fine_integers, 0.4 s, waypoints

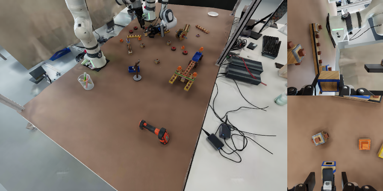R 194 -25 169, 24 2 -97, -77 61 -17, 47. L 224 -16 105, -60 -78 -15, -23 -1 97, 32. Camera 821 -1087 765, -29 48 -83, 87 49 -2
19438,-2456,16950,-12832,26173,-1244,4733,22355,-1594,10483,15881,-6991,-3537,3170

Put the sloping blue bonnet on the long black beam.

19612,-2596,17145,-12820,26185,-1320,4781,22287,-1579,10411,15858,-7055,-3521,33
